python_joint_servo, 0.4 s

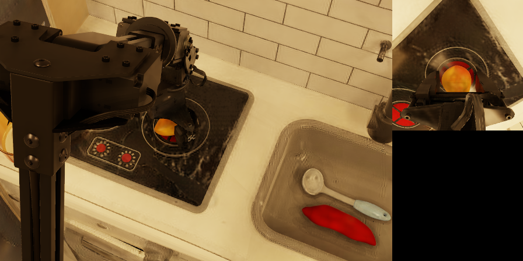R joints 9 31 15 2 44 -135, 334 55 17, -2 -1 -100, -61 -79 2, 50. Camera 8 -126 632, 46 21 -86, 42 -91 0
arm.servo_j([0.165, 0.533, 0.258, 0.027, 0.772, -2.348])
arm.gripper.move(0.050)

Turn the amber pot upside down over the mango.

arm.servo_j([0.159, 0.527, 0.252, 0.027, 0.774, -2.347])
